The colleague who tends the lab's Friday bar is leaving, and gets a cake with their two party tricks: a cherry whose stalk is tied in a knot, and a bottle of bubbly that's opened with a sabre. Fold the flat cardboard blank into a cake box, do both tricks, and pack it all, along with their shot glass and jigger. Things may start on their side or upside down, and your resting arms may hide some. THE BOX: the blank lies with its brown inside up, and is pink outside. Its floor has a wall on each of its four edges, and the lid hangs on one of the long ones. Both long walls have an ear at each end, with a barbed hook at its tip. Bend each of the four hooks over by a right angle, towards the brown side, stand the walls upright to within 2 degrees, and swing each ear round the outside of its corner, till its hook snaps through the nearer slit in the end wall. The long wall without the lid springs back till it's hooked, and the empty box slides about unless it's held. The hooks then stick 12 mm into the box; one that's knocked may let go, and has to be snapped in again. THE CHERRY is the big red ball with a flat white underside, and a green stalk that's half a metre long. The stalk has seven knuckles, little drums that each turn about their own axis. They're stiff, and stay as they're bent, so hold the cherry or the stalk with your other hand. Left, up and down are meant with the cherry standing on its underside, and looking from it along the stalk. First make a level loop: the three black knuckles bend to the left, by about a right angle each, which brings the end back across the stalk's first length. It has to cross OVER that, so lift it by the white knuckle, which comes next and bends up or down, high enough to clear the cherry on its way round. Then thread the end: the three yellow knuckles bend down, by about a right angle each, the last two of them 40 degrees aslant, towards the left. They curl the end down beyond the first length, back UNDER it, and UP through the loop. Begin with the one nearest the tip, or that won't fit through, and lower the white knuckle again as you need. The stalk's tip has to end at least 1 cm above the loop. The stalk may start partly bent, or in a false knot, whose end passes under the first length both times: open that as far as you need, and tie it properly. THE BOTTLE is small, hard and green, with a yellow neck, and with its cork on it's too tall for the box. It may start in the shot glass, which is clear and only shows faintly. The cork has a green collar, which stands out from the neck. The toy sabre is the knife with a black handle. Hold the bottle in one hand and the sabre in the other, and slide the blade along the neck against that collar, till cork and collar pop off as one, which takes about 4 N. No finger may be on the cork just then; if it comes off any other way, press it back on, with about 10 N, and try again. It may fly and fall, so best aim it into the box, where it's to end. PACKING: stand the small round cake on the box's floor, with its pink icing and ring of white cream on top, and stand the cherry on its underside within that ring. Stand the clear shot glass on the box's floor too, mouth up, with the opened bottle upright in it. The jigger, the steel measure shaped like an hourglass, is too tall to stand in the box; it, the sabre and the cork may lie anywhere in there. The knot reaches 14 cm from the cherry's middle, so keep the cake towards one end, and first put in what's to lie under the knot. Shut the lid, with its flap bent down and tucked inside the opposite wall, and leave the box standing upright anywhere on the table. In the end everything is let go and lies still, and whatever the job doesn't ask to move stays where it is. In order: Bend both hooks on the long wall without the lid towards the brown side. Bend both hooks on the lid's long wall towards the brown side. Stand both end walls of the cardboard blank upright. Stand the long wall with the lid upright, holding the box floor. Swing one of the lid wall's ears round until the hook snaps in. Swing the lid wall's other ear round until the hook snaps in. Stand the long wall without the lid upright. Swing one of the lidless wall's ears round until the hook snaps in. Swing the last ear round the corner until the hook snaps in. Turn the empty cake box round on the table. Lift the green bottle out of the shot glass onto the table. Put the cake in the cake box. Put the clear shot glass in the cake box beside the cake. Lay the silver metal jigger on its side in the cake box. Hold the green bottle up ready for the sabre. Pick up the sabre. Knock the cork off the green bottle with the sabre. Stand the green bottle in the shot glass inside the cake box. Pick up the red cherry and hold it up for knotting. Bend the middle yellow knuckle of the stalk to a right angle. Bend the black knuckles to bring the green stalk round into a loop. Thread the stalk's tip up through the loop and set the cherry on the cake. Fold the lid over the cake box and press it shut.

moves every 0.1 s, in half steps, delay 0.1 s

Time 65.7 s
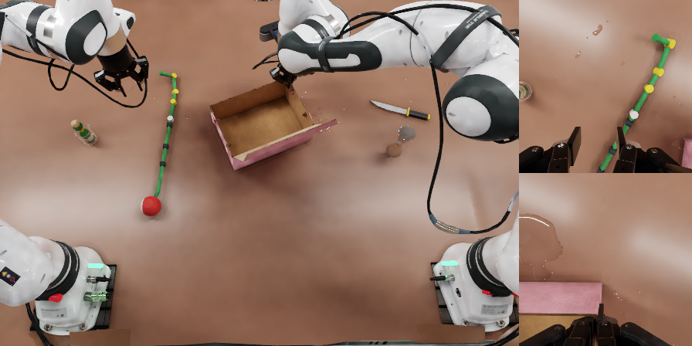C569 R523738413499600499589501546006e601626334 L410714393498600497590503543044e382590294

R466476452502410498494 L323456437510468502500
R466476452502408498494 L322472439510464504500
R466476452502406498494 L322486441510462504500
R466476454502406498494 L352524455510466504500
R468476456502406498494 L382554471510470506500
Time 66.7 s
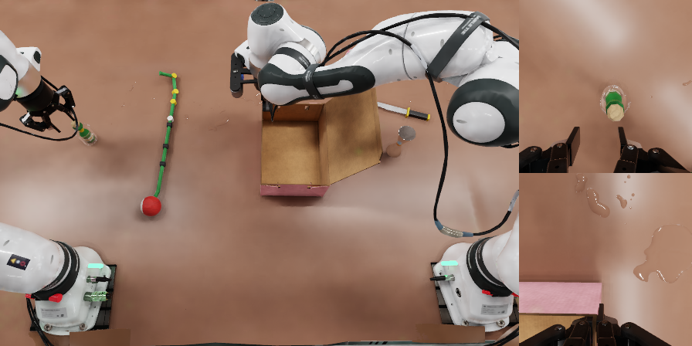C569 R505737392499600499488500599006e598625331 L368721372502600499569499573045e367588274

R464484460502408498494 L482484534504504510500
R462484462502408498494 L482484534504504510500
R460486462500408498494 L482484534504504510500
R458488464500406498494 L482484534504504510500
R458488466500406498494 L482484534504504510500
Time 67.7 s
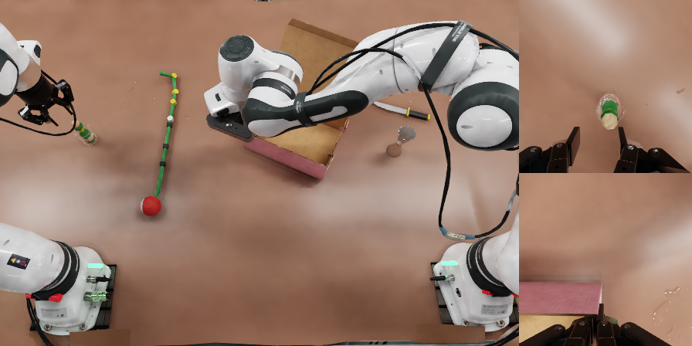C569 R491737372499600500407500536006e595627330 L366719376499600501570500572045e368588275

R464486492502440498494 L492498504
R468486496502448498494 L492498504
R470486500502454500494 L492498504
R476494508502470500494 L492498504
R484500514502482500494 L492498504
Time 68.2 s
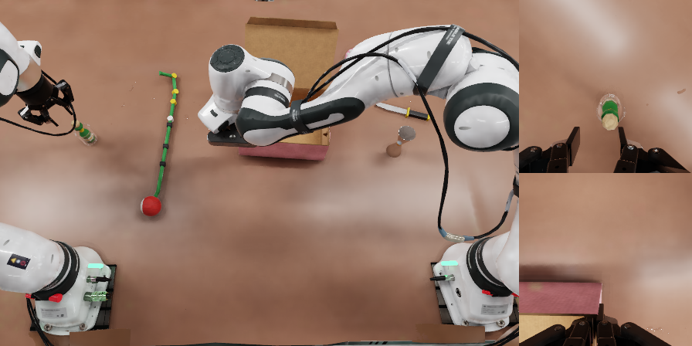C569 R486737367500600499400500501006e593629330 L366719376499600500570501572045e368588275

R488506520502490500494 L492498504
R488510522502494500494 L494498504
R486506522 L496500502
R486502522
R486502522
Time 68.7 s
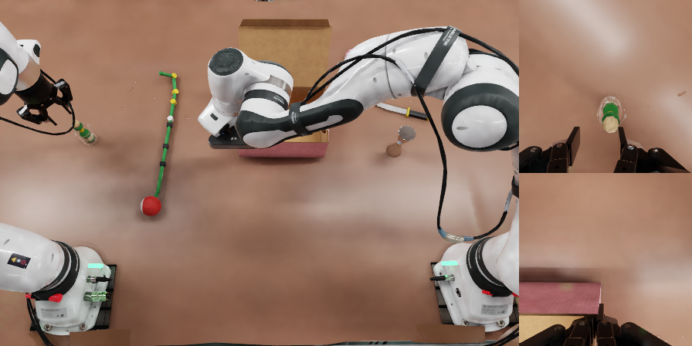C569 R486738366500600499400500499006e593629330 L365719376498600501570501572045e368588275

R486502522
R486502522
R486502522
R486502522
R488502520
R490502516
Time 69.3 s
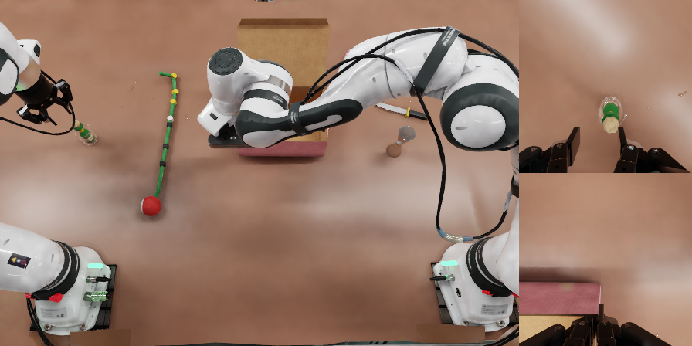C569 R486738367500600499400500499006e593630331 L365719376498600501570501572045e368588276

R492502516
R494502512
R496502510
R498502510
R498502508
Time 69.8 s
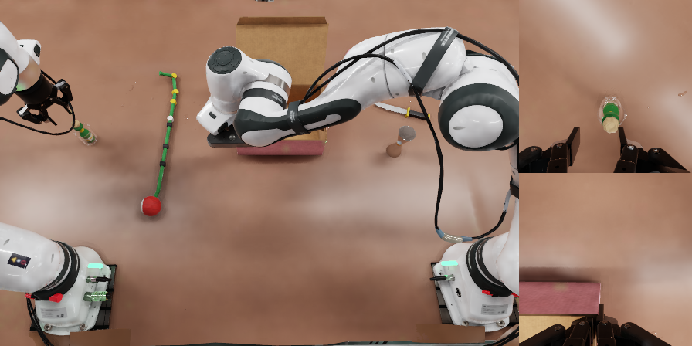C569 R485738368499600500400499498006e592631331 L365719376498600501570501572045e369588276

R498498508500498498524 L514522508500498498500
R498494508500498498524 L526546516498498494500
R498468508500498498524 L526562514498498494500
R496440508500498500511 L526574510498498494500
R496414506 L522576506
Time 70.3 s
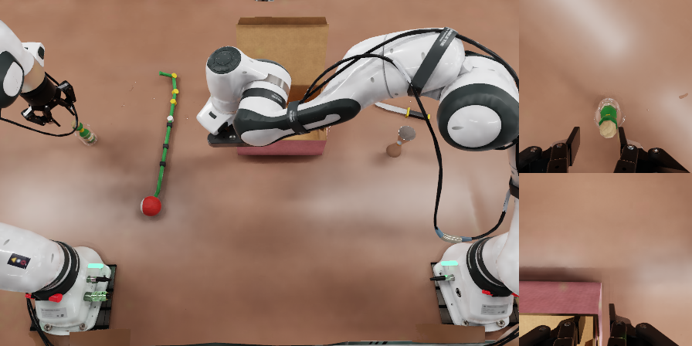C569 R485738368500600500400500498030e593631331 L366723377498600500569501572045e370588280

R498398504 L520572504
R554396496500516500509 L518552500500502494500
R604398489498536498509 L516530498500502494500
R658404497498550498518 L516512498500502492500
R694408506500558496509 L518502500502502492500
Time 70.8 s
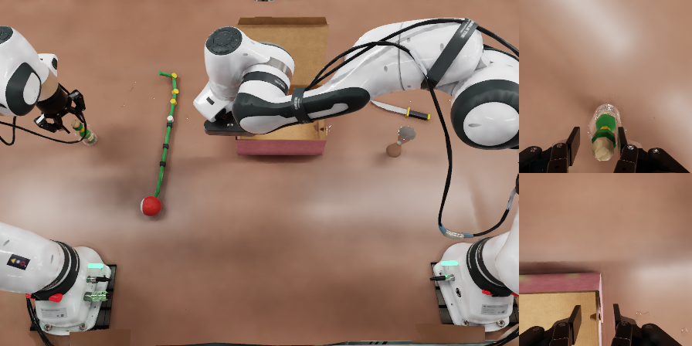C569 R490724370499600499400499509040e599622328 L366734378497600498568504573045e373589291

R710416522502560498517 L518498500502502492460
R712426534504560498508 L516498500502502492460
R708436546504558498515 L516498500502502492460
R698442554504556498507 L516498500502502492473
R685450566504556498515 L516498500502502492474
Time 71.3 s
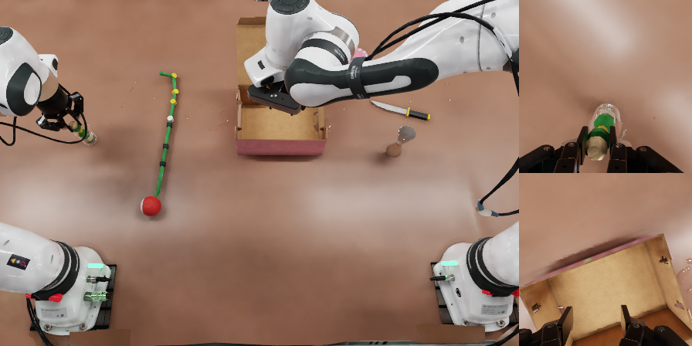C569 R520712379500600498407500538060e616605321 L367734378497600498569503573027e373589291

R677454573504556500508 L516498500502502492474
R669460585504556500515 L514498500502502494490
R663466593504556500508 L512498500
R653474601504556500515 L510472500
R645480605504556502507 L510448500
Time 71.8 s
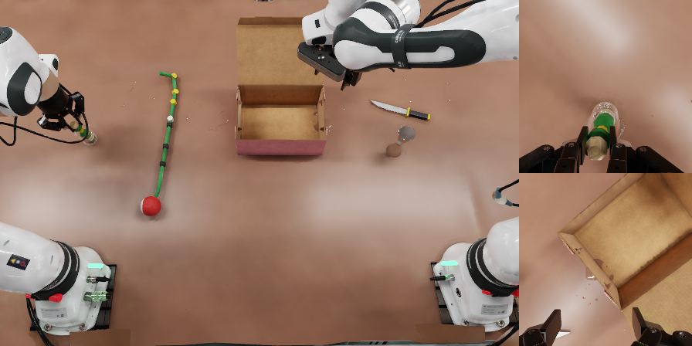C569 R555706399501600499426501567080e627598315 L367734378498600498569503572027e373589290

R633492613502558502509 L510424500
R621498623502558504500 L510404496
R601518635502560504500 L508394492
R589540645500562504500 L506392490
R567570651500564504500 L518396520
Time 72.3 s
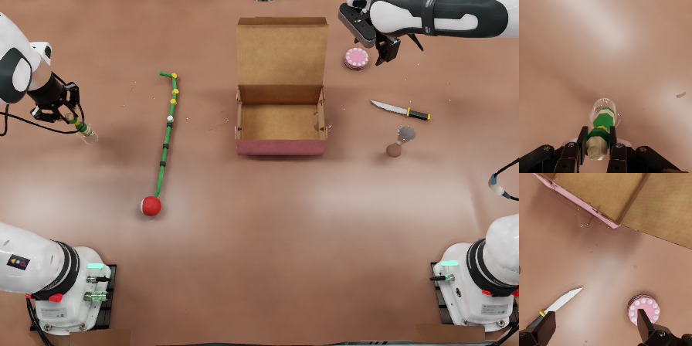C569 R578707419501600501450500587089e632601320 L368723379500600498570501572027e371588285

R549592656498564502500 L530402554
R517612646500562502500 L543440590
R491622636500558500500 L555480616
R471628608500548500500 L561538623
R463626586502538500500 L559584622494496500490
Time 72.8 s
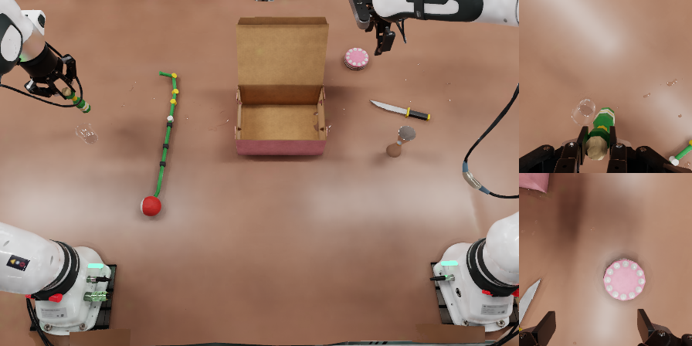C569 R587728442500600499485501599089e633618340 L373709391501600502571498571027e372589284

R474580560504524500500 L545616598494496502490
R486534542506514500500 L529628574
R498494530506510498500 L518592544
R504470524506508498500 L508550524
R506468518506506498500 L506510514
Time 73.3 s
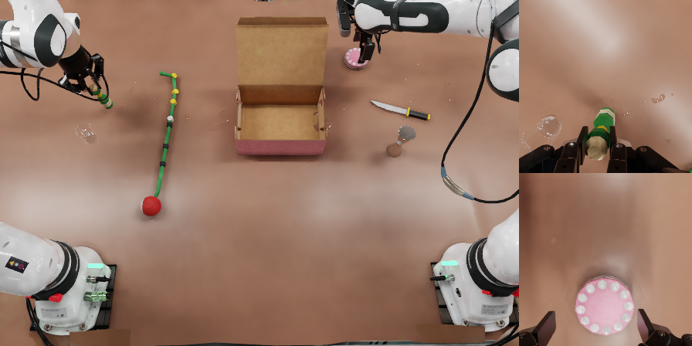C569 R582744449499600498496502600089e628633349 L380728405498600498569503572027e381594307

R506472512504506498500 L508488510504500494490
R506476508502504498500 L508482506504500494490
R506478506502504498500 L508486502502502494490
R506478506502504498500 L506488500502502494490
R506478506502504498500 L506488498
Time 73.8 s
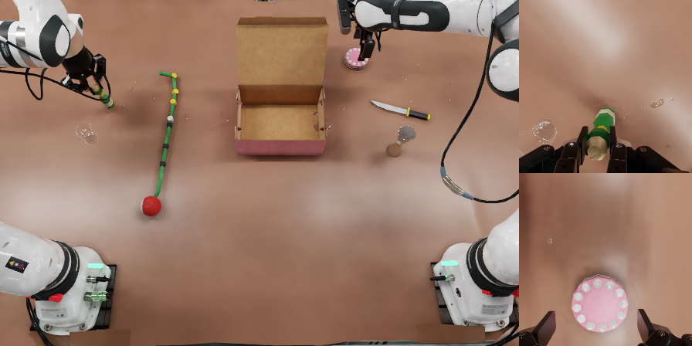C569 R582743450499600499496501600089e628633349 L380730406498600499569503572027e382595310

R506478506502504498500 L506488498
R506478506502504498500 L506488498
R506480504 L506488498
R506484500 L506488498
R506488498 L504490498
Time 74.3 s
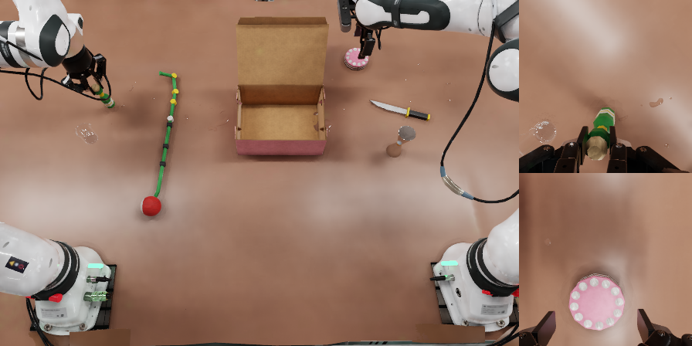C569 R582742452499600500497500600089e628632349 L380729406498600499569502572027e382595310

R504494496 L502490496
R504498496 L500492496
R502502496 L500496494
R502502496 L500498494
R502502496 L500498492
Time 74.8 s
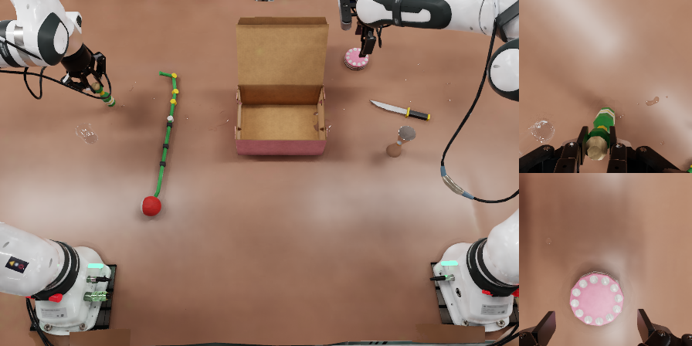C569 R582740452499600500498500600089e628632349 L381728407500600500570500572027e382595309

R502502496 L500498492
R502502496 L500498492
R502502496 L500498492
R502526496 L498510494498500502490
R502550496 L498520496494500504490
R502568496 L496532498492500508490
R496578502 L496542500490500510490
R494582506 L494550506490500512490
R492582508 L492554512490498514490
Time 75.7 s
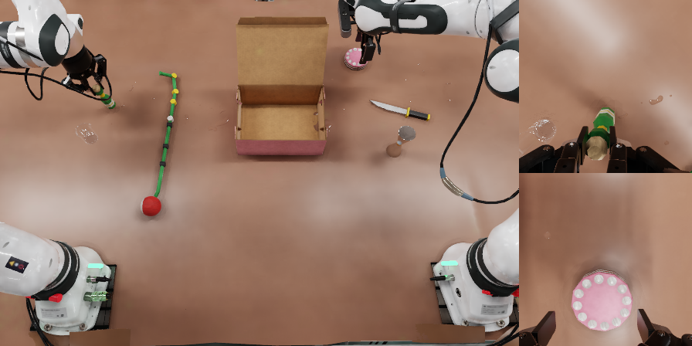C569 R584747450502600498498502600089e628634350 L381730406499600498570502572027e382595310

R492560510 L492542516492498514490
R490540512 L492530516494498512490
R490522510 L492520514496498510520
R490514512 L492514512496496510520
R490512512504502502460 L492512508496496510520
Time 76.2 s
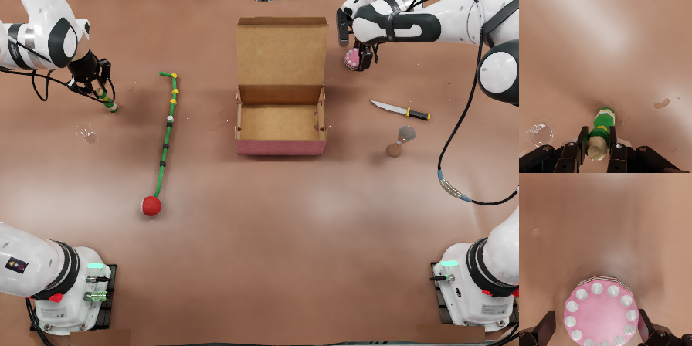C569 R584755449501600498498502600089e627637352 L381735406497600495570505571031e384597314

R490512512504502502460 L492512508496496510512
R490512512504500502460 L492490508496496510500
R490512512504500504460 L492470506496496510500
R490512512502500504460 L492448506498496510500
R490512512502500504460 L492432504498496508500
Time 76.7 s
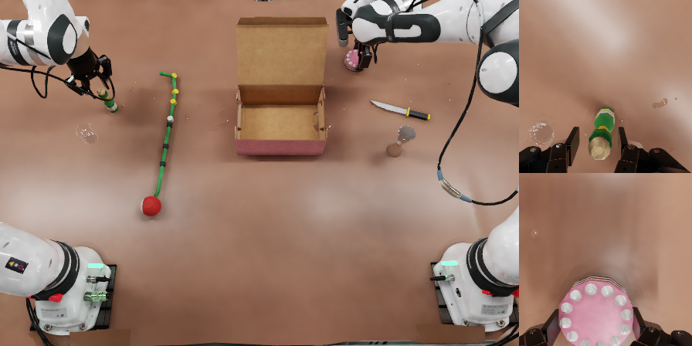C569 R584755449502600499498501600078e627637351 L381732407497600494570507571047e383596312

R494472508 L472432448502486506518
R496430504 L453440396504474504518
R504384484 L437456343506464500530
R514348460 L436468309508460496516
R517328426 L449520334510462496511
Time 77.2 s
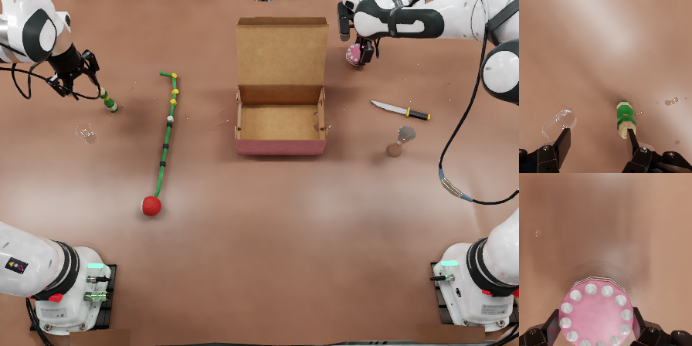C569 R585746451503600501498499600078e628632349 L375723397498600494562506578071e378592302

R517322398498502506490 L463566370512468496500
R499336368496502506490 L481568422510478500500
R483352348496500506490 L488552460504488504500
R447392330496500506490 L494524490502492506500
R421428323 L494506506502494506500
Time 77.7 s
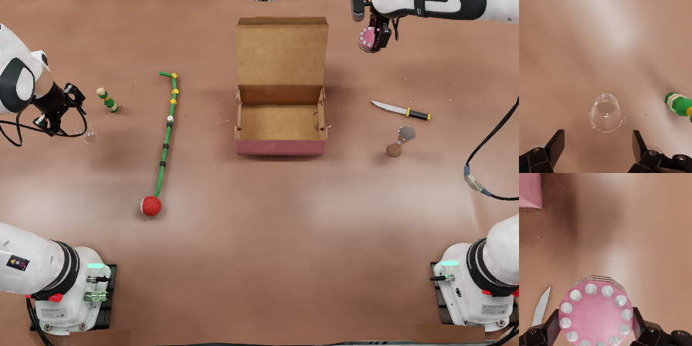C569 R584715435502600501499499600078e631611333 L370730376503600498550500586076e371589286

R393474329 L492502510502494506500
R375506343500504504490 L492502508502494506500
R357534367500504506490 L492502508502494506500
R345550385500504508490 L492504508502496506500
R337558405500502508490 L492504508502496506500
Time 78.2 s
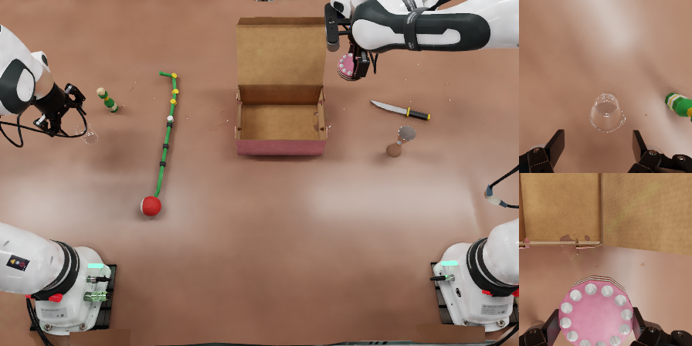C569 R564711405504600500499501600078e626600317 L370730376503600499550499587076e371589286

R331562421502502508490 L492504506500496506500
R322566443502502508490 L492504506500496506500
R312568454500500508490 L492504506500496506500
R300560474498500508490 L492504506500496506500
R290552488498502508490 L492504506500496506500
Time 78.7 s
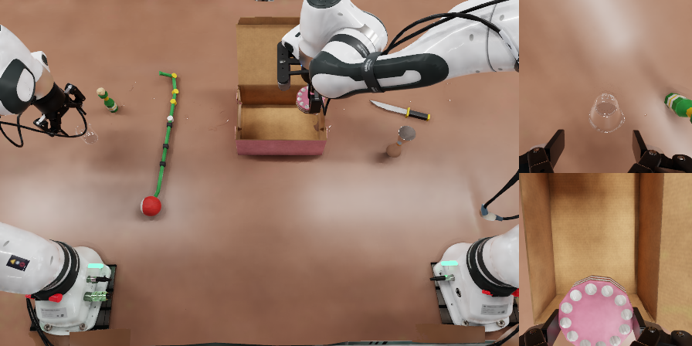C569 R535721387503600501500499600078e616604319 L370730377503600499550499587076e371589286

R292536506498502506490 L492504506500496506500
R300522518496502504490 L494504506
R356514525496502504490 L496504506
R410510527496502504490 L496504506
R456510528496502504490 L496504506
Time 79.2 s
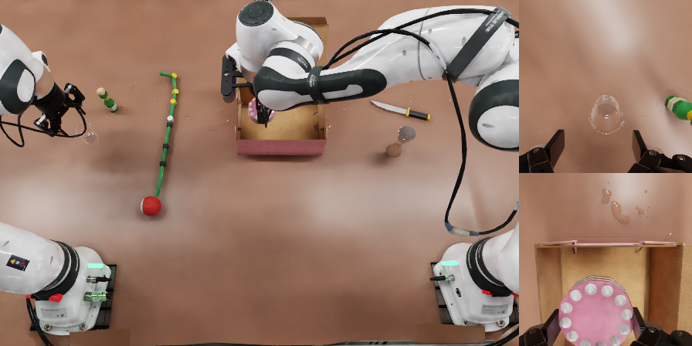C569 R501725384502600501500499600078e600619327 L369730377502600499548500588076e371589286

R482506526 L494504506
R488502520 L496504504
R488502512 L496504504
R486504508 L494502504
R486506506 L494502504
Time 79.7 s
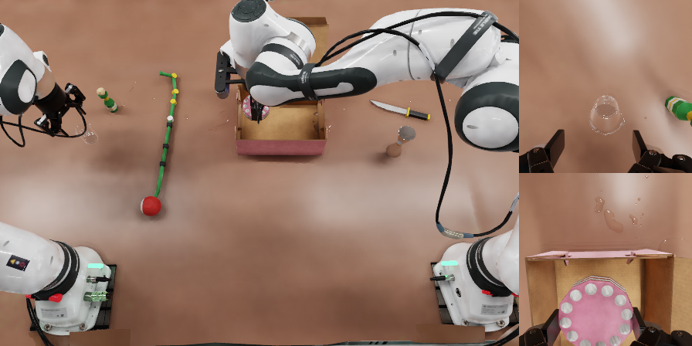C569 R500726386502600501502499600078e597623329 L369730377501600499548500588076e371589286

R488506504 L494502504
R488506504 L494502504
R488504504 L494502504
R488504502 L496502504
R488504502 L498502502
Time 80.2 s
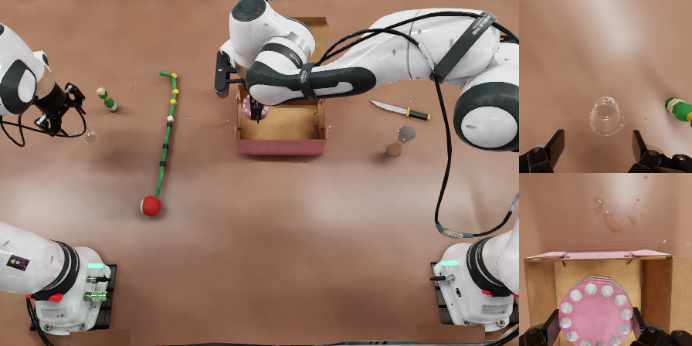C569 R500726387502600501502499600078e597623329 L369730377501600499548500588076e371589286

R488504502
R488504502
R488504502
R490504502
R492504500
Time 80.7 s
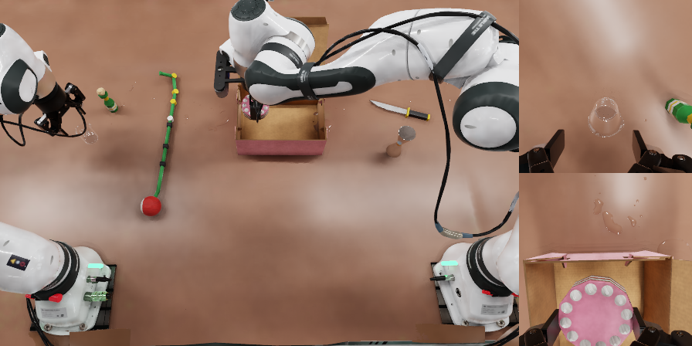C569 R499726387501600500502500600078e597623329 L369731377500600499548501588076e372589287

R496502500
hold
hold
hold
hold
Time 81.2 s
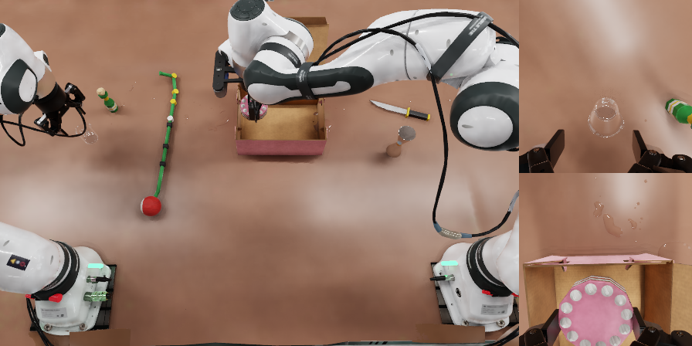C569 R499726387501600500502500600078e597624330 L369731377500600499548501588076e372589287

hold
hold
hold
hold
hold
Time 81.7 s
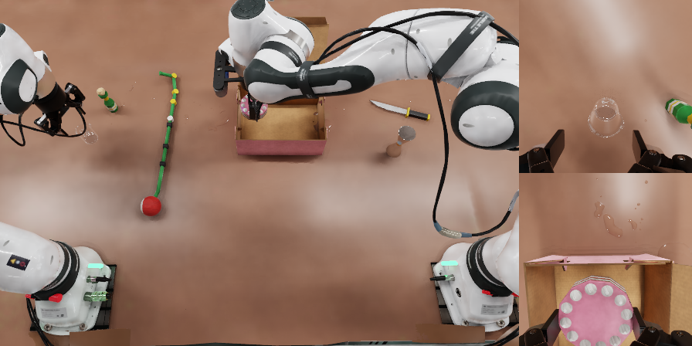C569 R499726387501600499501501600078e597625330 L369731377500600499548501588076e372589288

hold
R500532498498500508490 L504522506
R500564498496502516490 L508546512
R500592498496502516490 L508566510
R502608496496502512490 L510580504
R502608494498500508490 L512584498
R496600496 L510582496
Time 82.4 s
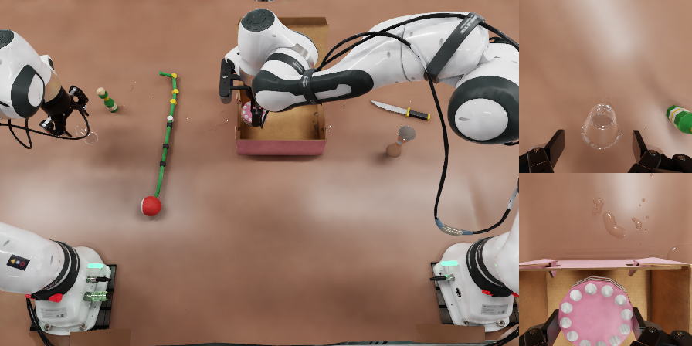C569 R499738387495600497501503600078e598628333 L369737379499600500547500588076e374590294

R496584500 L510558496
R498570502 L508536498
R500554504 L508516500
R498544506 L508504502
R498528506 L510502504502504496460
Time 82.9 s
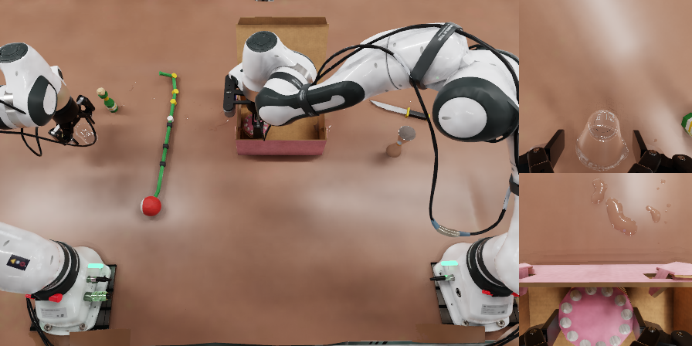C569 R499753386493600495501505600078e596634337 L369746378498600499547502588076e377592303

R498518506 L510502502502504496460
R498518506506502500514 L508502502500504496460
R498518506506502500511 L506502498500502496460
R498518506506502500511 L506504498500502496460
R498518506506502500507 L506504498500502498460
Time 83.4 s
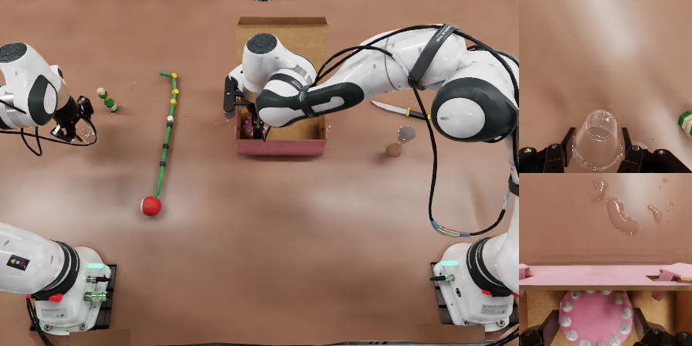C569 R499755386493600495501505600089e596635337 L369746379499600500547501588053e377592303

R502486504 L506504498500502498460
R506454498 L506504498
R508402496 L514466498500506498490
R512354496 L522430496500508498490
R518318490 L568402493500524498490
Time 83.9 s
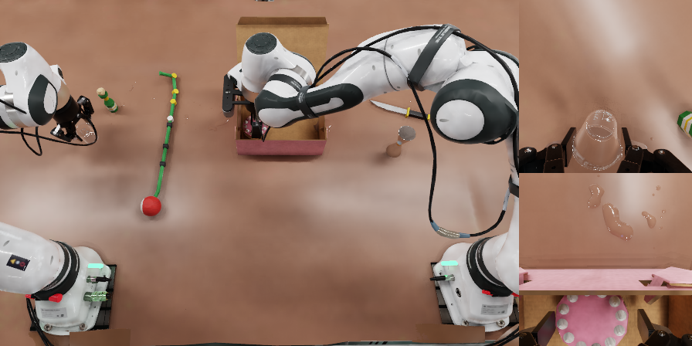C569 R497751388492600499500502600089e596633335 L370745379499600500548501588053e377592301

R522298482 L612382487500534496490
R558332478484486512491 L654384481500540496490
R592372477472466526491 L676396475500542496490
R638422479466454536483 L680414475500540500490
R672454483464450538492 L676430475498538500490
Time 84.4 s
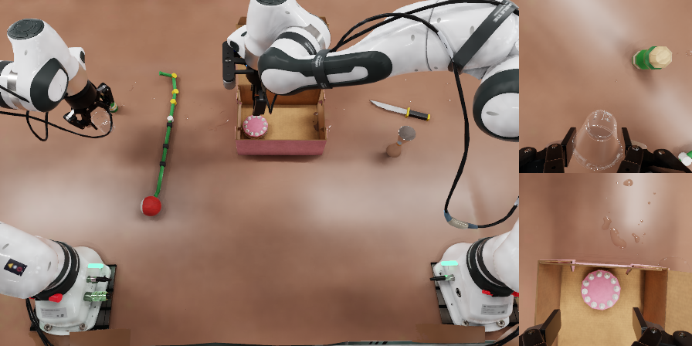C569 R503719388483598489487508599080e609618331 L396726379501600500569499572053e376589287

R690476480466450540484 L676442479498534502490
R692484470468450542492 L676448481498532502490
R694492460470452540485 L680452483496530500490
R692494458470452538493 L684458484496530500490
R688500458470454538486 L688470488494530498490
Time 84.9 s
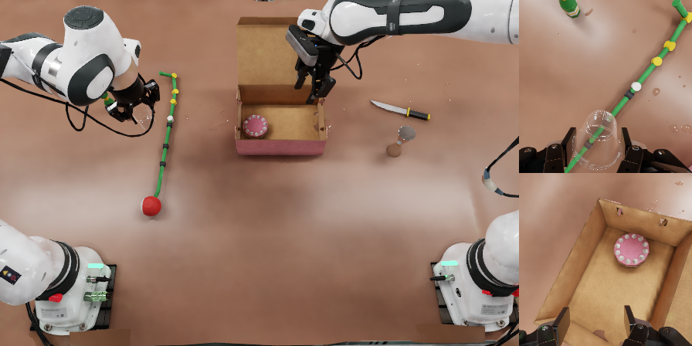C569 R539717389467586461452520585056e635612334 L429715375500600502584499554053e380588285

R682504459470454538493 L692480490492530500490
R674512463470456542489 L694490492492530500490
R664520467466456544500 L696494494492530502490
R656532471464454546500 L698500494492530502490
R656542481464452548500 L698504494492532502490
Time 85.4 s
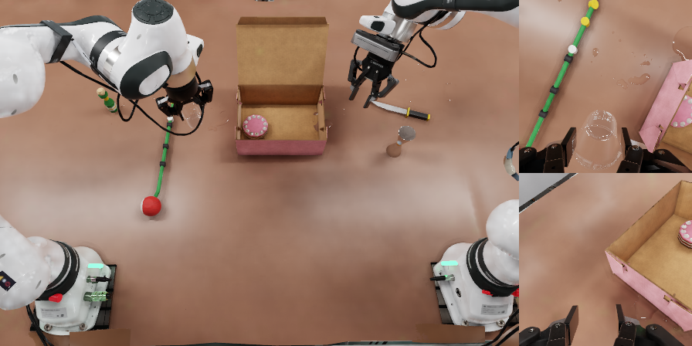C569 R573721385466572439427520565045e651615337 L461711373500600503593499536053e390590291

R652558491462448550500 L698514494492534502490
R648568495460444554500 L696522496494538502490
R610576483462450548500 L686538500494546504490
R572578469466458544500 L678552503496554504490
R528554472478472528500 L622546509496542506490
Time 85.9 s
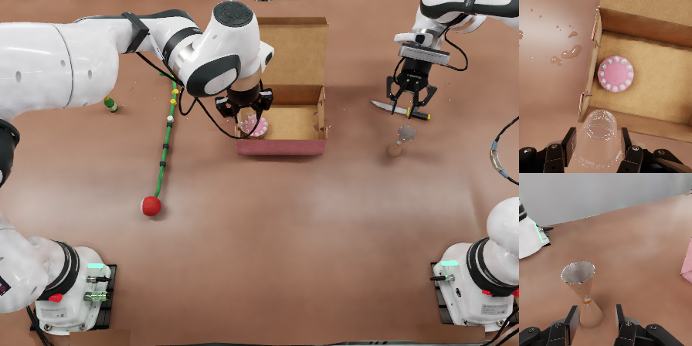C569 R604733381473546415406507534045e663635348 L496712370502600501599498514053e406598303

R502522484488482516500 L570534513498526506490
R494494496496490508500 L526518514498514506490
R498476502500492504500 L502502512500508504490
R504474502502494502500 L494494506500506504490
R506476498500494502500 L492494504500506504490
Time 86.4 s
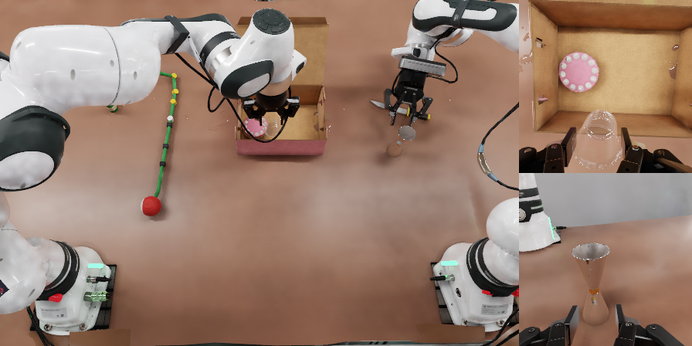C569 R605741378475537410404501527045e663648353 L510718371502600499600498502053e416606310

R506478496 L490496502500506504490
R506480494 L490498502500506504490
R504480494 L488498502500506506490
R504482494 L488498502500506506490
R504482494 L490498502500506504490
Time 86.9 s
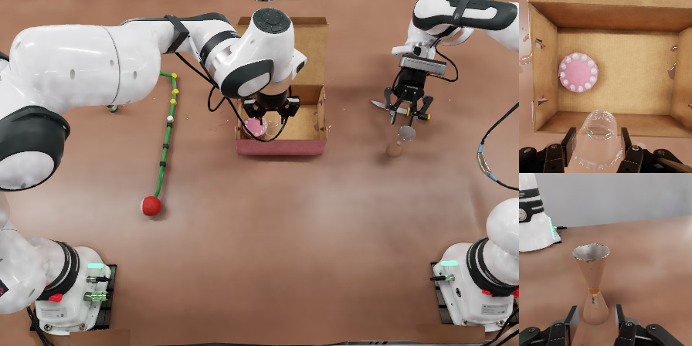C569 R605740379476537410404501526045e663648353 L510718371502600500600498502053e416606310

R504484494 L490498502500506504490
R504484496 L490498502500506504490
R504484496 L490498502500506504490
R504484496 L490498502500506504490
R504486496 L490498502500506504490
R504486496 L492498502500504504490
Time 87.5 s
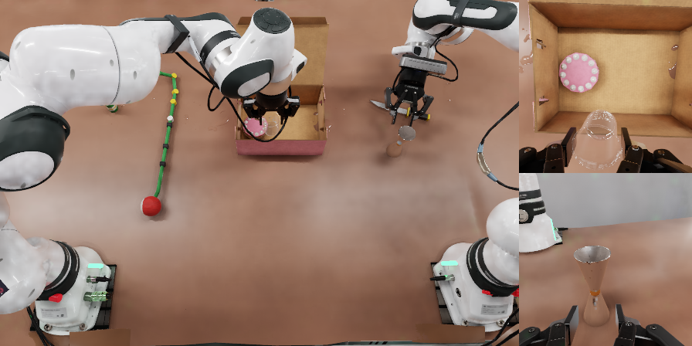C569 R605739378476537410403500526045e663647353 L509718371501600499600499500053e416606310

R502488496 L494498502
R502490496
R502490496
R502490496
R502490496
R502492496
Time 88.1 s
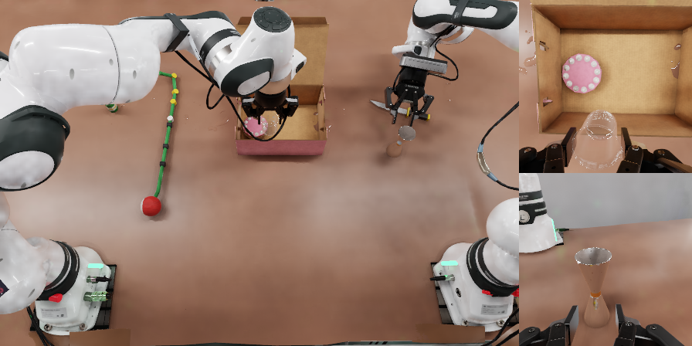C569 R605739378477537410403500525045e663647353 L508717371500600499600500500053e416606310

R502494496
R502498496
R500500496
R500502494
R500502494
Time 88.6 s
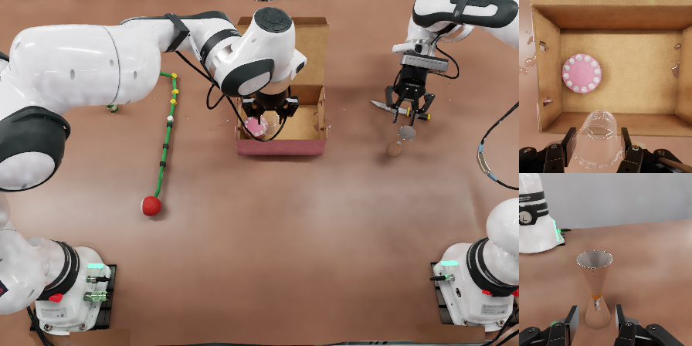C569 R606737379478537410403500524045e662646353 L508717371500600500600500499053e416606310

R500502494
R498510472 L504528508498500502490
R496520450 L508558514494500504490
R493526436 L508588514494500504490
R491530432 L512608512
R491528432 L514614510
R489526434 L516608508
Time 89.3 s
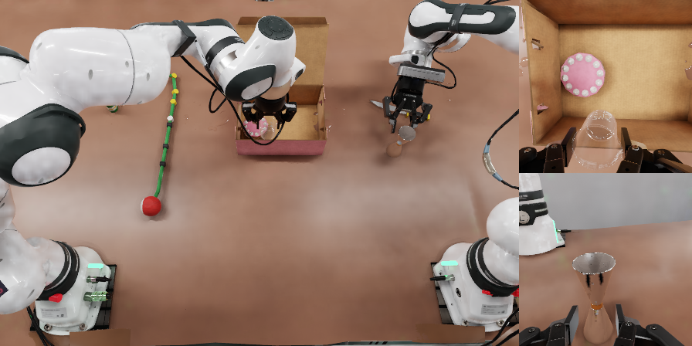C569 R604741370479536409403501522045e664644352 L507728372496600497600503499053e419610313

R492518454504504500500 L516590508
R494510472504504500500 L514572508
R496502488504506500500 L514556508
R496500498504506502500 L514548506
R496500502504506502460 L512534506
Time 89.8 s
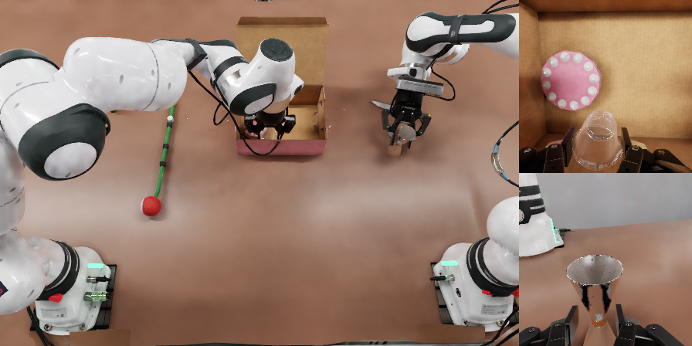C569 R604743363480536409402501522045e665641350 L508743372496600496600504499053e423616317

R494500502504506502460 L512522506
R492502502504506502460 L512514506502500496514
R492502500504506502473e518502494 L512508506502498496513
R494502500502506502480e518502494 L510508506502498496513
R494502500502506502480 L510508504502498496508
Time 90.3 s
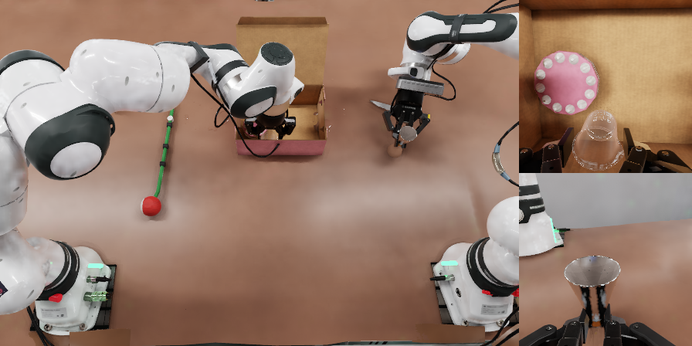C569 R604743363480536409403501522020e665640350 L508745372496600496600504499062e424617318

R494504500502504500480 L506490500
R494504502 L500472498
R494504502 L498440496
R494504502 L496412494
R494504502 L492382490
